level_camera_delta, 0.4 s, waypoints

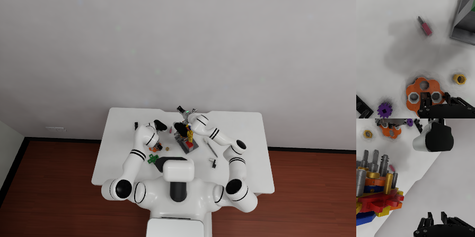R -7 1111 701, -31 69 66, -58 -69 44, 23. L -163 1349 550, 4 100 5, 79 0 -62, 35. Camera 1373, -1 87 50, 100 2 0

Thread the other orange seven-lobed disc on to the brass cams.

R500500500500500500501 L501472504501500500465
